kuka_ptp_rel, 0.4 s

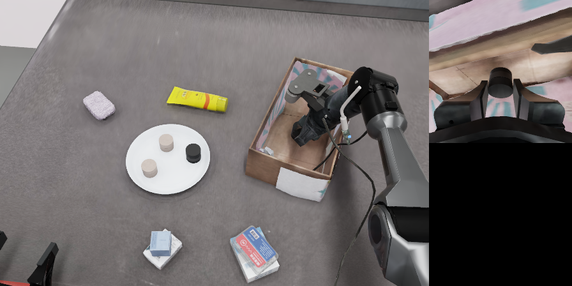R joints 3 130 -122 21 67 -56, 536 -197 64, 30 33 -90, -80 59 -5, 35. L joints -5 1 2 -10 7 14, 198 282 125, 99 -10 -8, 10 99 6, 86. Camera 11 -50 704, 59 6 -81, 10 -99 0

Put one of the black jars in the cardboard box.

R: PTP_REL {A1 -0.02, A2 0.74, A3 1.21, A4 0.25, A5 -1.40, A6 -0.81}
R: GRIP(29.8)
